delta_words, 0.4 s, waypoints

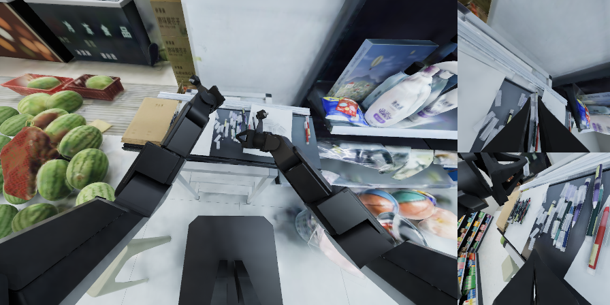R 43 457 326, -71 48 51, 69 64 34, 0. L -36 409 494, 36 49 79, 72 -69 10, 10. Base. Camera 531, 1 88 48, 100 -1 0

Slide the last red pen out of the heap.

R left 2 down 6 away 1 tipnear 1 ccw 2 tipleft 4 L right 6 down 2 near 7 tipaway 0 close 5 B500500500
